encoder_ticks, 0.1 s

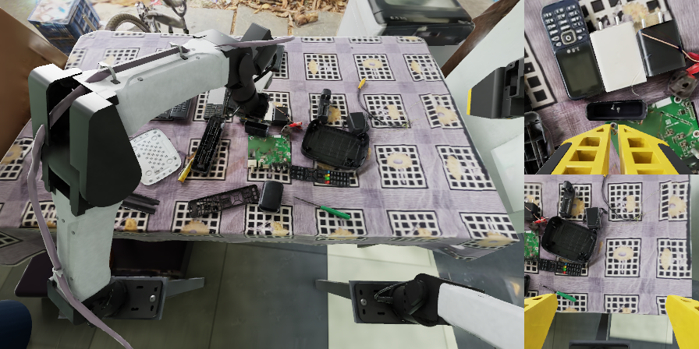R joints -14 77 97 -83 -6 -12, 275 -358 308, 46 0 -89, 0 -100 0, 94. L joints -34 134 117 -55 -2 -14, 445 22 76, 29 -13 -95, -34 -94 3, 5. Camera 54 -5 542, 42 0 -91, 2 -100 0
1894,2927,3152,1099,1982,1916,94,1663,3568,3377,1425,2021,1891,5

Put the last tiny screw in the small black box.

1894,2927,3152,1099,1982,1916,94,1651,3613,3386,1442,1994,1868,0
